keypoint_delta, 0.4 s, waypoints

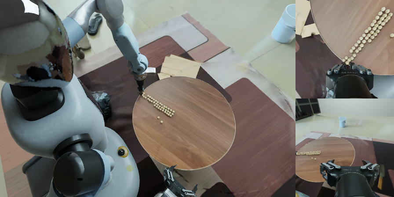R 159 886 170, 56 57 60, 73 1 -69, 104. L -42 1136 719, 1 100 0, 1 0 -100, 18. Camera 1152, 0 86 51, 100 0 0

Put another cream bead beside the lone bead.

L499502500498501514498501487
